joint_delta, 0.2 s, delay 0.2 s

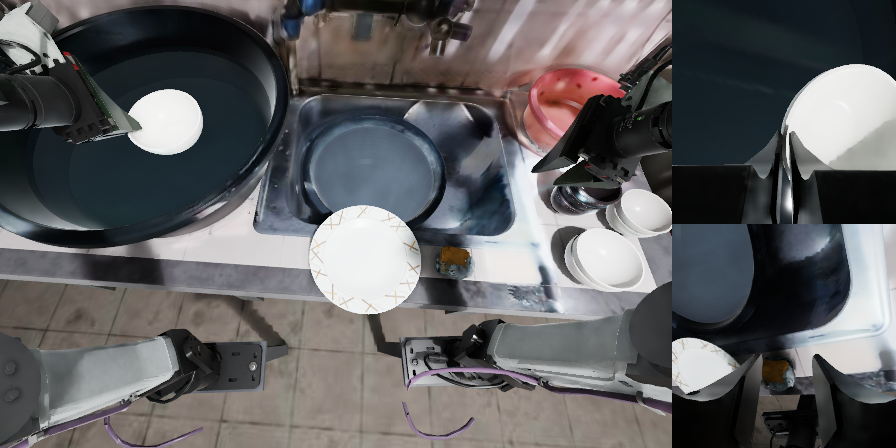R joints -35 91 84 -65 -18 -4, 289 -368 377, 42 9 -90, -41 -87 -27, 41. L joints 26 86 75 -36 26 3, 377 331 400, 74 -13 -66, 10 -95 29, 5. Camera 42 4 752, 39 -2 -92, -2 -100 2

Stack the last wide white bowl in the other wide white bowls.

R573432459511533591501 L420399453465460434495
